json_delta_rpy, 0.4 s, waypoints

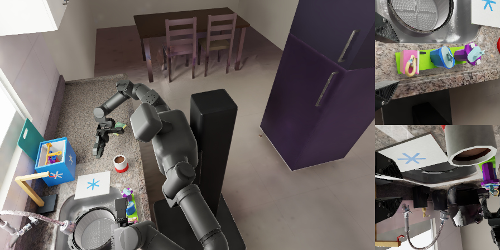R 395 -268 120, 29 95 -15, 16 11 98, 30. L 237 210 127, -4 -50 -87, -100 8 0, 63. Camera 96 690 1164, -19 -70 -69, -96 26 0

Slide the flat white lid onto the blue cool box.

{"right": {"position": {"x": -0.8, "y": -1.0, "z": 9.1}, "rotation": {"roll": 6.0, "pitch": -9.3, "yaw": 7.6}, "grip": 0.27}, "left": {"position": {"x": 0.0, "y": 0.0, "z": -0.2}}}
